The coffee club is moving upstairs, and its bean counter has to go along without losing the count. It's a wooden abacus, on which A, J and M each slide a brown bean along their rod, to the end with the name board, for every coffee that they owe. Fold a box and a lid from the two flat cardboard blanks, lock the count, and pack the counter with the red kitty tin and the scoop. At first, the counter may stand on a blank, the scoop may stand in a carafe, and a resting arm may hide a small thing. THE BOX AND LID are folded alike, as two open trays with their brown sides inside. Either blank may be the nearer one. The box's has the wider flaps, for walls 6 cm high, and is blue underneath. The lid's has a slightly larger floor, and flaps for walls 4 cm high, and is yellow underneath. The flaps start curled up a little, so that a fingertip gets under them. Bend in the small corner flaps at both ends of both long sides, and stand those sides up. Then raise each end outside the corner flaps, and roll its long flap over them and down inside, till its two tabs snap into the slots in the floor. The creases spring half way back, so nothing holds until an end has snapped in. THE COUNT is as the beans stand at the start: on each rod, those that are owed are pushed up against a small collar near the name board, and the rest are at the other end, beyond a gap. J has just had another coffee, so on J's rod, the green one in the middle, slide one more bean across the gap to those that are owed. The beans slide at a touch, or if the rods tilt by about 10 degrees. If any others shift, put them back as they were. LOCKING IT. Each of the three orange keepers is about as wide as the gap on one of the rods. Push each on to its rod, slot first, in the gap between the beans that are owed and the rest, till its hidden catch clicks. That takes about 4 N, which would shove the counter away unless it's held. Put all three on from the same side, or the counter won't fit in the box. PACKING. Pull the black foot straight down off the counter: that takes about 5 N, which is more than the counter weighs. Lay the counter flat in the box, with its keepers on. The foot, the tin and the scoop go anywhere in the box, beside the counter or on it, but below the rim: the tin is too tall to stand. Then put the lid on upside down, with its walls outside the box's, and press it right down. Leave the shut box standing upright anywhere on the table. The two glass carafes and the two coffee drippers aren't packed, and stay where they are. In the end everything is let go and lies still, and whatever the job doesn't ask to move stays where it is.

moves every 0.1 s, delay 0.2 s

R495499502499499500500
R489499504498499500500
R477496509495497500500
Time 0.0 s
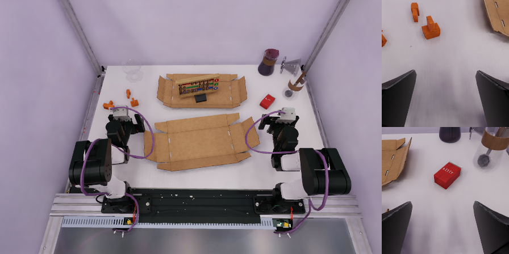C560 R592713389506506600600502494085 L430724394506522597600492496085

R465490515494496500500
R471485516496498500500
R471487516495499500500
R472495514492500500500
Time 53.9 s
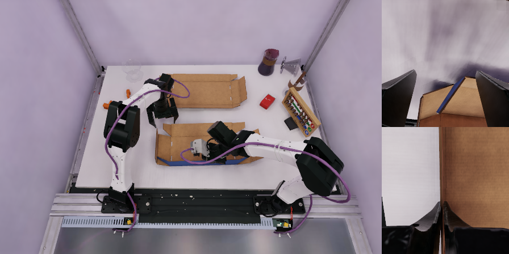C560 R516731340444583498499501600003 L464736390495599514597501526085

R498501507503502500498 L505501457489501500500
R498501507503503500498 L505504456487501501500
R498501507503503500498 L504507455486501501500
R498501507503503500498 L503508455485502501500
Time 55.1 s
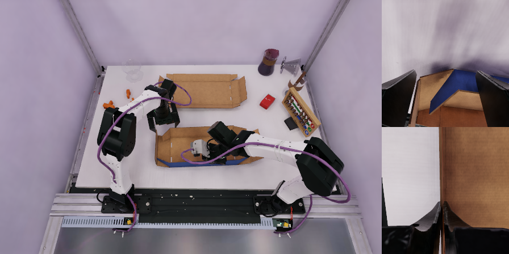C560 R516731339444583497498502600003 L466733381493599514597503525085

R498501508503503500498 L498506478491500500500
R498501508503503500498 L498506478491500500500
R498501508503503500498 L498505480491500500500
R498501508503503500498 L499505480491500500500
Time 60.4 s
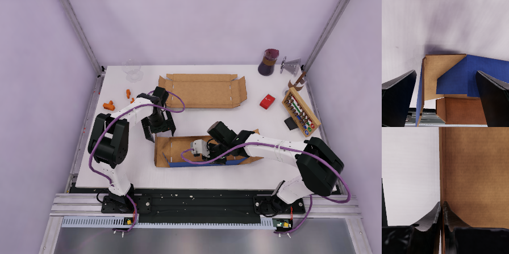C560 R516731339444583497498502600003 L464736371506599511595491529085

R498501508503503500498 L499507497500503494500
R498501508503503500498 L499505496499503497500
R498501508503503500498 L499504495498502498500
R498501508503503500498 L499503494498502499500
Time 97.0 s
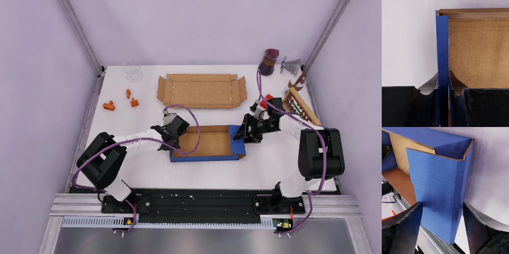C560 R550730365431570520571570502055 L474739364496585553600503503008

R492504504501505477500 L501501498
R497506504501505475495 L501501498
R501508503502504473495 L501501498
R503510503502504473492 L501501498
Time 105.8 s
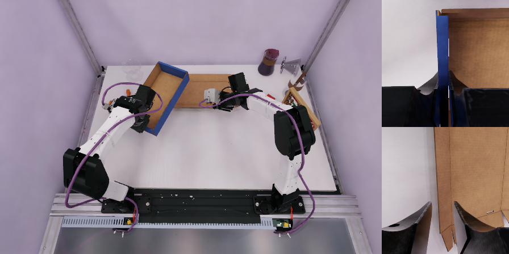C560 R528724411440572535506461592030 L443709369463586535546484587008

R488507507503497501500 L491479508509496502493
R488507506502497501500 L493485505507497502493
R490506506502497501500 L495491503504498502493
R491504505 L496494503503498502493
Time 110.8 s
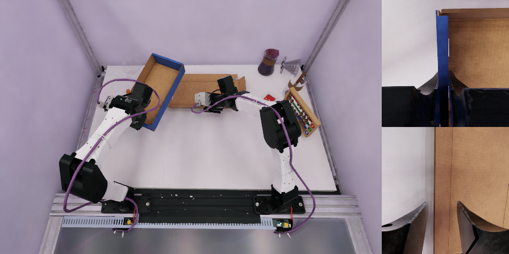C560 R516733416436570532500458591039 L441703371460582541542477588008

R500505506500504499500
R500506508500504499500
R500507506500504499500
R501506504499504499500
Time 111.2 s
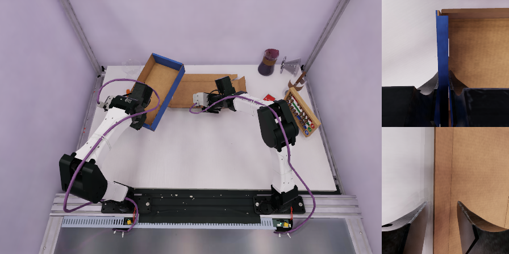C560 R515734416436569532500458591039 L441703371460582541542477588008

R502503504500504499500
R503500504500504499500
R504500504500504499500
R505501503500504499500
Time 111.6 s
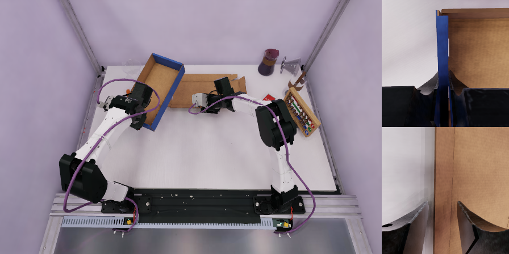C560 R514736417435569532500458591039 L441703371460582541542477588008

R505501503499504499500
R505501503499504498500
R505502502499504498500
R505502502499504498500
R506504500499504498500
R506504500498504498500
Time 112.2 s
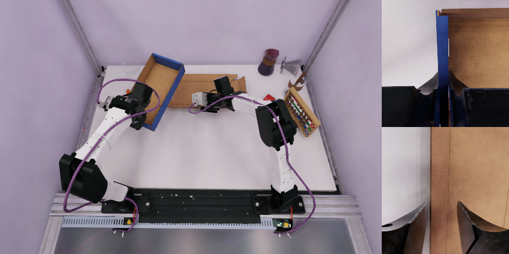C560 R513735418435569533500457590039 L441703371460582541542477588008

R506504500498504498500
R506504500498504498500
R506504500498504498500
R506504500498504498500
R506504500499504498500
R505504499499503499500
R503503499
R502503498
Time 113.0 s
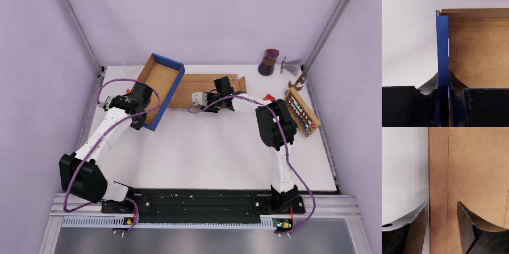C560 R514735418437569534502457590039 L441703371460582541542477588008

R502503498
R502503498
R502503498
R502503498
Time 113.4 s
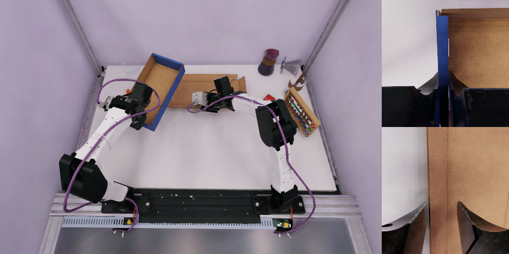C560 R514735418437570535503458591039 L441703371460582541542477588008

R502503498
R502503498
R502501499499500499491
R501499501499500499491
R501496503500500500484
R501495504500500500490
R500494505500500500484
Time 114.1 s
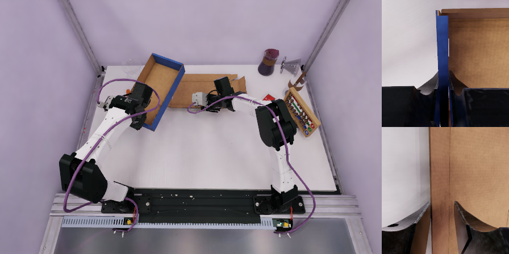C560 R515736418437570534503458591028 L441703371460582541542477588008

R501492506500500500490
R500492506500500500489
R500492506500500500495
R501495505
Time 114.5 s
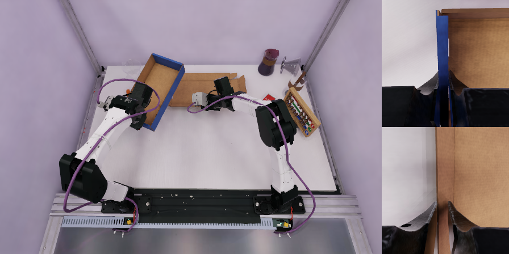C560 R515735418437570534503458591012 L441703371460582541542477588008

R502497503
R501497503
R502498503
R502498503500500500491
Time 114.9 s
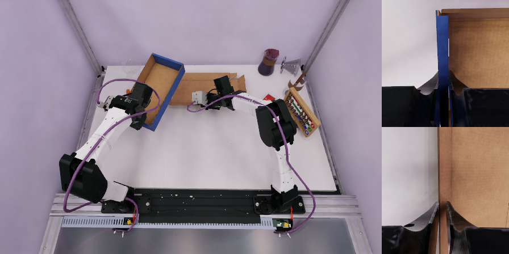C560 R514734418437570534503458591010 L441703371460582541542477588008

R502497503500500500491
R502498502499500499492
R503504496496500499500
R503505495496500499500
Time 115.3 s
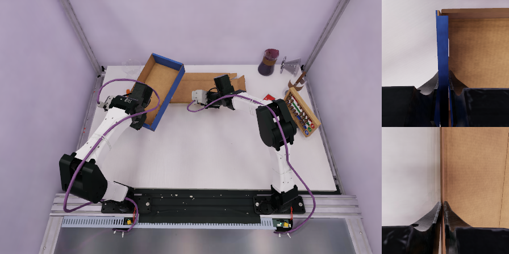C560 R514732420437568537503455589003 L441703371460582541542477588008

R503505495496500499500
R503504486494500498498
R503503477493500499498
R504502468492500499498
R504502460491499498498
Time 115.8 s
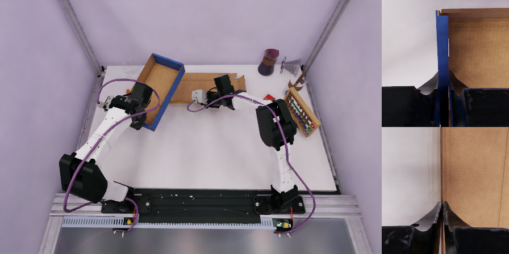C560 R514732420437568537503454589003 L441703371460582541542477588008

R503501454489499498498
R502500452489499498498
R503500446489500498498
R504501441489500497498
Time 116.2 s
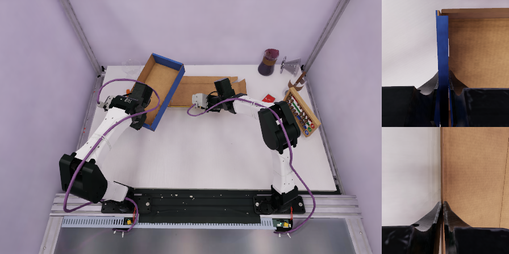C560 R514732412437569535503458591003 L441703371460582541542477588008

R504501439489500497498
R504501441489500497498
R505500442489501496498
R505500443489501496498
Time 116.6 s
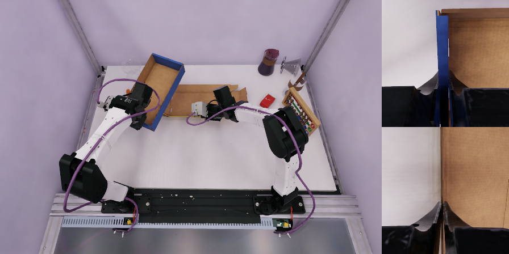C560 R514732396437572529502464593003 L441703371460582541542477588008

R506500442490501496498
R507501442490501496498
R508501443490501496498
R508500444491501496498
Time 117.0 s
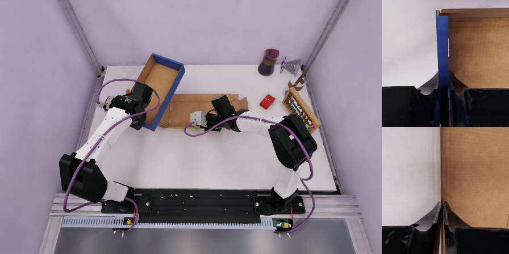C560 R513732383438574525502470595003 L441703371460582541542477588008

R508500445491501496498
R508500445491501495498
R508500446491502495498
R509501447491502495498
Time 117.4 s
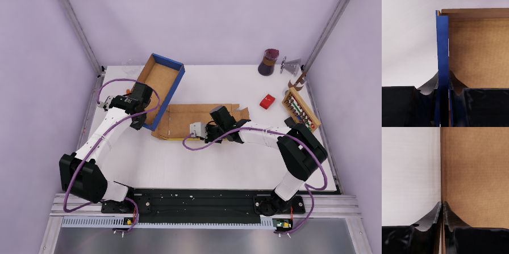C560 R513732366439577519500476597003 L441703371460582541542477588008

R511501454490502496498
R511502461490502496498
R511502468490502496498
R510503469489502496498
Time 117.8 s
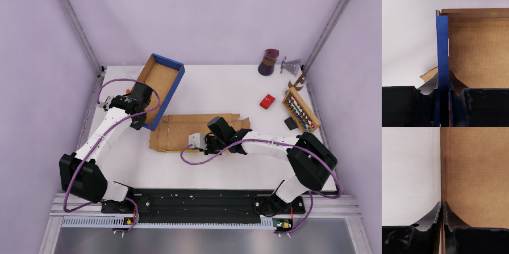C560 R513732353440579514500482598003 L441703371460582541542477588008

R511503469489501496498
R511503470489500495498
R511503473490500496498
R511504474491499496498
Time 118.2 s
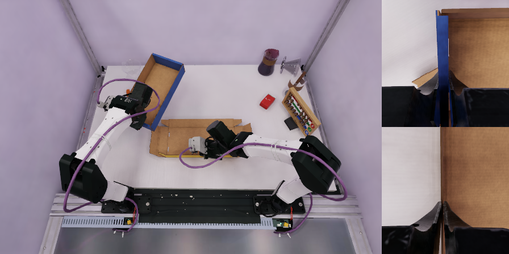C560 R513732347441580511502488599003 L441703371460582541542477588008

R511504475491499496498
R511504475491498496498
R510504475491498496498
R510504477491498496498
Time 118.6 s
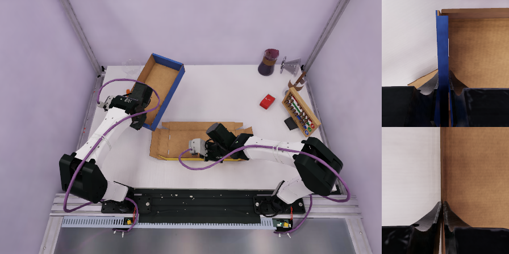C560 R514732344442581509503492600003 L441703371460582541542477588008

R510504479492498496498
R510504481493497496498
R510504482494497496498
R510504483494497496498
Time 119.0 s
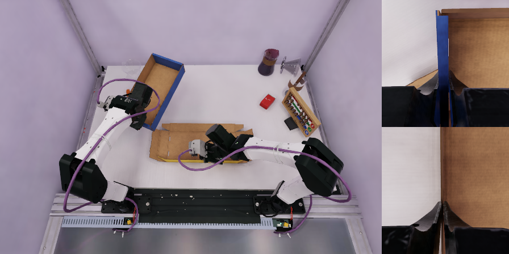C560 R514732342442581508504494600003 L441703371460582541542477588008

R510505483494497496498
R511507484494497496498
R511507484494497496498
R511507484494497496498
R511507484494497496498
R510506484494497496498
R510506485494497496498
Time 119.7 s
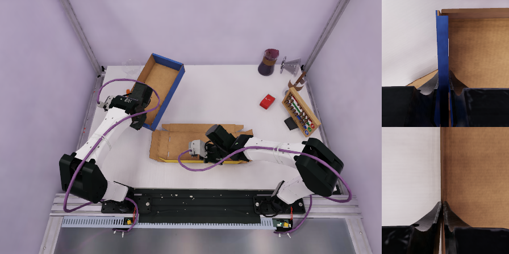C560 R514732342442581507504494600003 L441703371460582541542477588008

R509505487495497496498
R509505487495497497498
R509505487495497497498
R509505488495498497498
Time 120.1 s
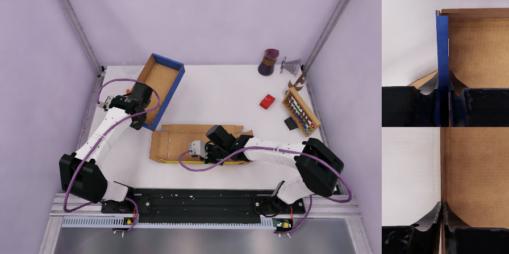C560 R514733341442581506504495600003 L441703371460582541542477588008

R509504488496498496498
R509504489496498496498
R509504489496498496498
R509504489496498497498
R509504489496498497498
R509504489496498496498
R508504489496498496498
R508504489496498496498
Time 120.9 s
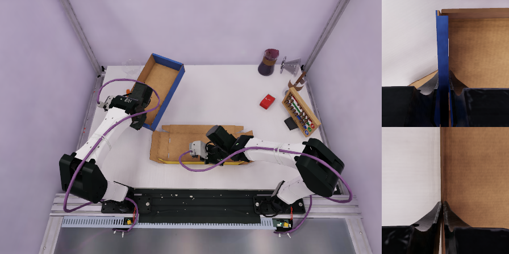C560 R514733341442581506503495600003 L441703371460582541542477588008

R508504489496498496498
R508504489496498496498 L506503514499506501493
R508504489496498496498 L512505527498513502493
R507504491496498497498 L514505532498515502493
R506504492496498497498 L518504539499518501493
R505503494497499498498 L521503541500521500493
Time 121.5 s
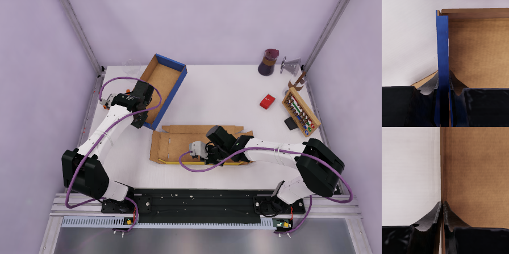C560 R514733340442582505503496600003 L442705376460582541549481585008

R505503495497499498498 L520500538501519499493
R505503495497499498498 L522502541500521499493
R505503495498499498498 L523503542500522500493
R505503496498499498498 L521501538500520499493
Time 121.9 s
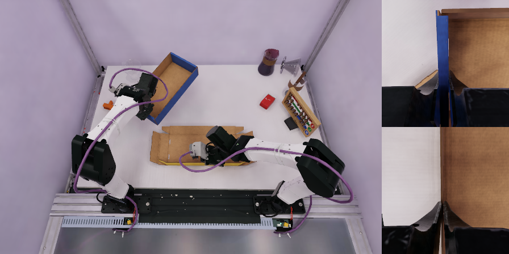C560 R515733339443582504502497600003 L446707385464582544560484578008

R505503496 L523503540500522499493
R504503496 L523503540499523499493
R504503496 L522500538500521499493
R504503496 L523502540500522499493
